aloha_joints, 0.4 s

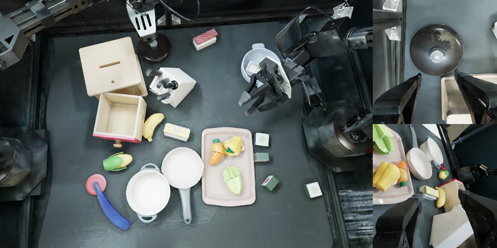R joints -61 3 55 76 82 152, 75 -183 146, -59 77 -25, 27 48 83, 48. L joints 41 37 -25 -2 72 29, 347 62 90, 4 -10 -99, -98 -20 -2, 46. Camera -97 -12 714, 24 -3 -97, -9 -100 1
[0.716, 0.642, -0.429, -0.032, 1.261, 0.512, 0.77, -1.071, 0.060, 0.955, 1.330, 1.429, 2.652, 0.80]

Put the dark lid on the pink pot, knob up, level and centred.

[0.714, 0.680, -0.389, -0.044, 1.169, 0.509, 0.77, -1.071, 0.060, 0.955, 1.330, 1.429, 2.652, 0.81]
